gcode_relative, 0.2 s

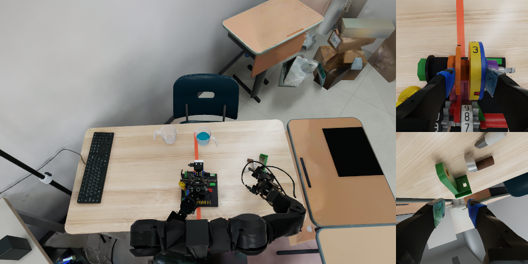R 342 -333 80, 69 -18 -70, 49 83 27, 28. L 319 -10 125, 64 -3 -76, -4 -100 0, 35. Camera -87 -10 1242, 50 0 -87, -3 -100 -2

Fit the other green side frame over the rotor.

T1 G91 G1 X2.7 Y-8.7 Z-4.3 A-6.1 B3.1 C4.8 S27.3
T2 G91 G1 X0.0 Y0.0 Z0.0 A0.0 B0.0 C0.0 S22.0
